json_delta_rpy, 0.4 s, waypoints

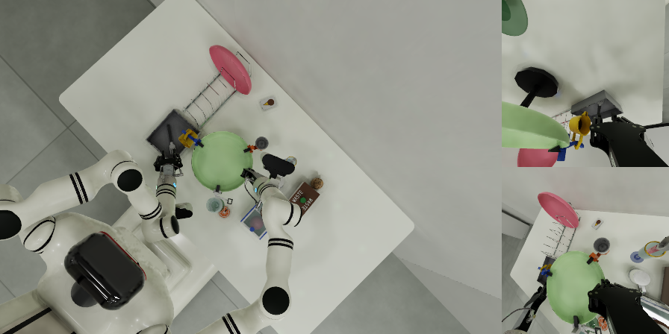R 432 -66 122, 10 42 -90, 36 -86 -36, 4. L 293 173 73, 43 55 -72, -79 62 -1, 30. Camera 368 -105 1354, 6 4 -100, 68 -73 1

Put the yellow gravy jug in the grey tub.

{"right": {"position": {"x": 0.3, "y": -0.3, "z": 0.0}, "grip": 0.00}, "left": {"position": {"x": 33.0, "y": 19.8, "z": 87.2}, "rotation": {"roll": -24.5, "pitch": -4.3, "yaw": -6.9}, "grip": 0.33}}
